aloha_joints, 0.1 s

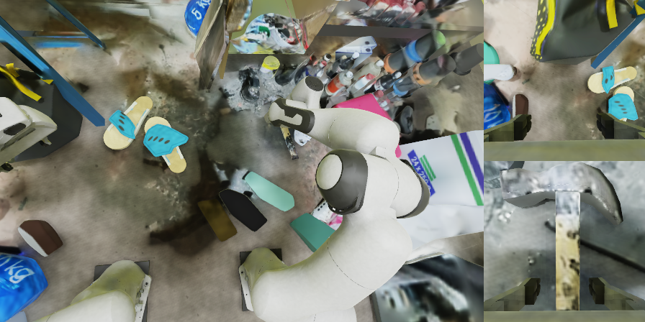R joints -21 45 9 -103 -10 146 23, 625 -383 19, -2 1 -100, 27 -96 -2, 58. L joints 18 -20 3 -148 2 128 22, 380 400 282, -1 0 -100, 69 -73 -1, 78. Camera 235 -3 851, 22 -21 -95, -4 -98 21
[0.321, -0.352, 0.054, -2.588, 0.028, 2.232, 0.387, 1.00, -0.363, 0.779, 0.153, -1.804, -0.177, 2.544, 0.405, 0.74]

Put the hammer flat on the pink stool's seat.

[0.321, -0.352, 0.054, -2.588, 0.028, 2.232, 0.387, 1.00, -0.364, 0.783, 0.150, -1.810, -0.189, 2.581, 0.405, 0.77]
